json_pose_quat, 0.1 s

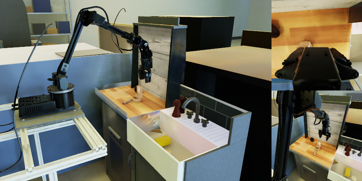R 390 51 121, 7 2 -100, -2 -100 -2, 51. Camera -112 -847 421, 43 84 -33, 89 -45 -1
{"arm": {"position": [0.390, 0.051, 0.121], "rotation": [0.011, -0.999, 0.012, -0.033], "gripper": 0.051}}

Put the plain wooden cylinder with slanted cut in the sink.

{"arm": {"position": [0.387, 0.075, 0.116], "rotation": [0.006, -1.000, 0.002, -0.015], "gripper": 0.052}}
